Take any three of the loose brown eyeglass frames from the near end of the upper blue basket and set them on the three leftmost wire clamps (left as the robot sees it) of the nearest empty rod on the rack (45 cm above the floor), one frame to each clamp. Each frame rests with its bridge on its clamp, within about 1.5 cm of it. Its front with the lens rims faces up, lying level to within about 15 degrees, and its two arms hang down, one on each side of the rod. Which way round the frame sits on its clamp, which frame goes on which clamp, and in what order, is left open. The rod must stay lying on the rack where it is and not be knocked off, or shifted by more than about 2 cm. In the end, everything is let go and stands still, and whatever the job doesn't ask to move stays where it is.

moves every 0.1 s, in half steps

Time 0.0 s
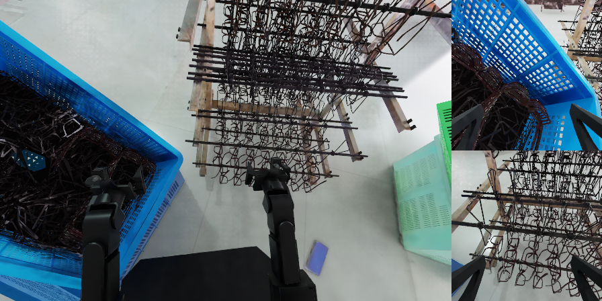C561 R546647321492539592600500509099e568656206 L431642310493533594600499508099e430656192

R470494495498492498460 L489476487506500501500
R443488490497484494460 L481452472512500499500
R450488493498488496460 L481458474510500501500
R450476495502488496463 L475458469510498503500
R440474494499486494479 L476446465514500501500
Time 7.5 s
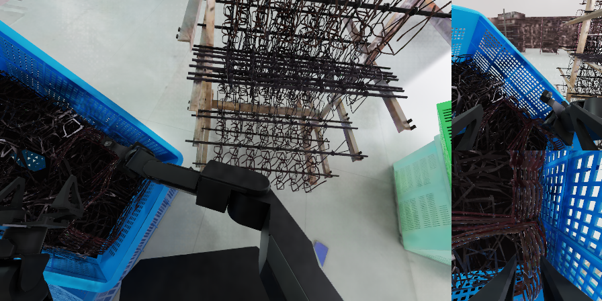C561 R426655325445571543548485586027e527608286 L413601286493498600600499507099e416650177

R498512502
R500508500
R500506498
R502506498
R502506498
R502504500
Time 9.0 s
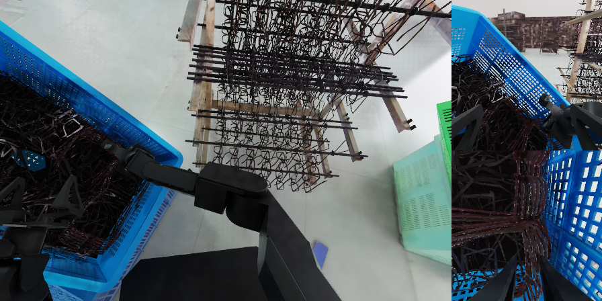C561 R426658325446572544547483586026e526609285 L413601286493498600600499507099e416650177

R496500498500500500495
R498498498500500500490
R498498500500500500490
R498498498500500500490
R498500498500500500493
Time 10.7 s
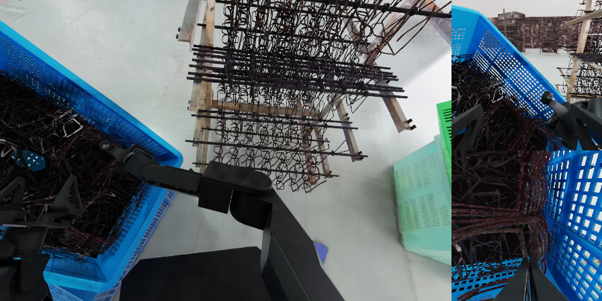C561 R429652321448573543547482587002e529607287 L413601286493498600600499507099e416650177

R525404491512494505500
R526384487520488504500e549450529
R524370486523484506500
R530370483528484505500
R534382479528484503500
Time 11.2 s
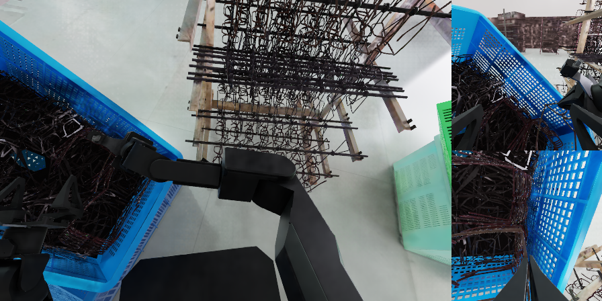C561 R435626319442565550540469586002e541596293 L413601286493498600600499507099e416650177

R549394473530480503500
R565398475534480502500
R577432476528482501500
R573456476524484501500
R569470475522486500500
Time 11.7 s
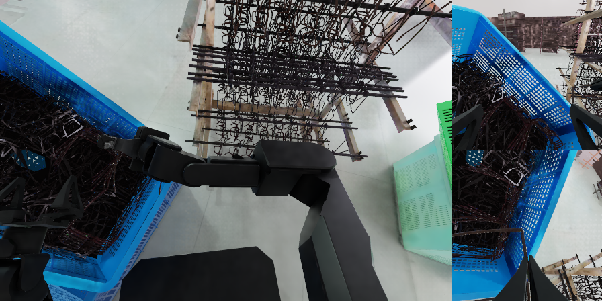C561 R451610315435552555528449581002e560587295 L413601286493498600600499507099e416650177

R569472477522484500500
R573476479524486503500
R578480482524488501500
R550492483512492499500
R546488483512492501500
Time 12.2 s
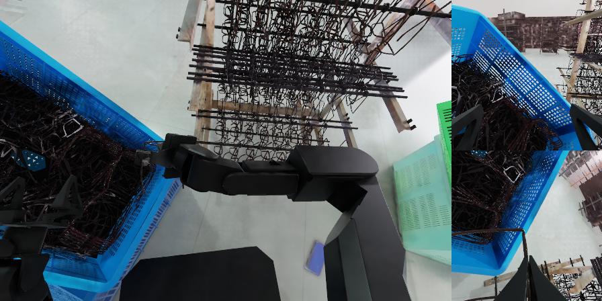C561 R466606312429542557521436574001e578584291 L413601286493498600600499507099e416650177

R554482480520486502500
R582486481520488498500
R559492494512496499500
R546484485514492501500
R551480475520486502500
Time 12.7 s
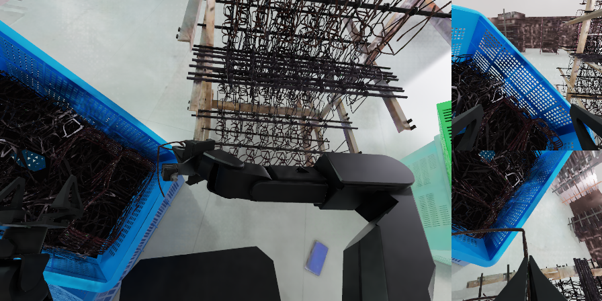C561 R478604308423533555514425565001e592582285 L413601286493498600600499507099e416650177

R582486481520490498500
R559492494512496497500
R548490487514492499500
R552482481522486502500
R579488490520492500500
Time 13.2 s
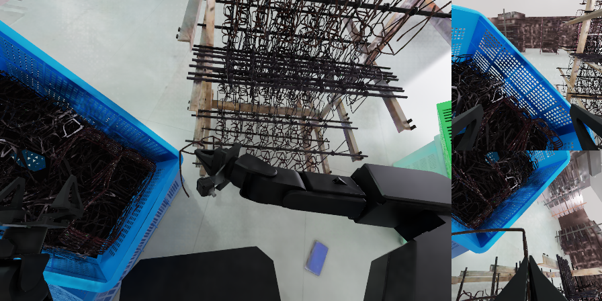C561 R493601306418524552509415552001e608577274 L413601286493498600600499507099e416650177

R580494508522490498500
R571494514528484499500
R550500519518496498500
R549510549517500496500
R536508556526486499500
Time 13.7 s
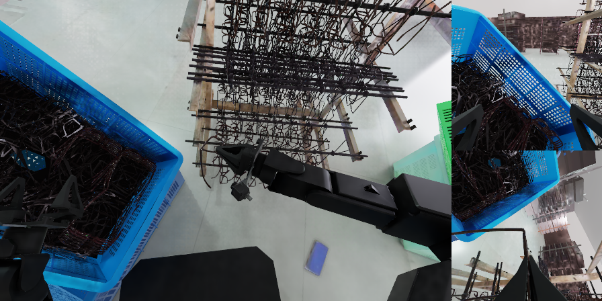C561 R504599306411514544503407535001e618573264 L413601286493498600600499507099e416650177

R541516585526492499500
R542522599524498499500
R528518581518498498500
R516518576516496498500
R512514576522492498500
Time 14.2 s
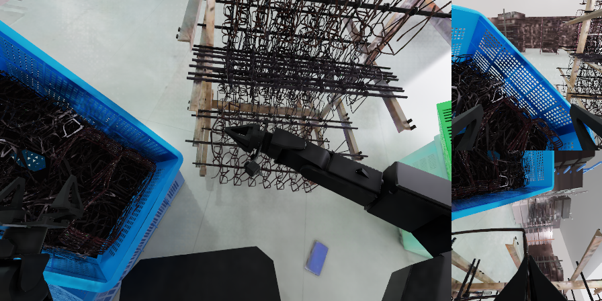C561 R509601324406504534500401513001e616575267 L413601286493498600600499507099e416650177

R516518580520496500500
R519540570514498499500
R516560556512498497500
R517568552510500497500
R513576534
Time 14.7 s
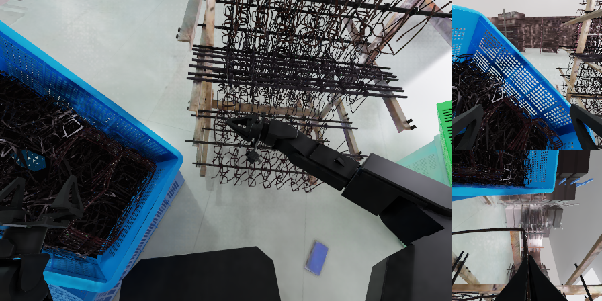C561 R511611336404499529501400499001e608582273 L413601286493498600600499507099e416650177

R512582519
R512586505
R508556505
R507552507
R508552505
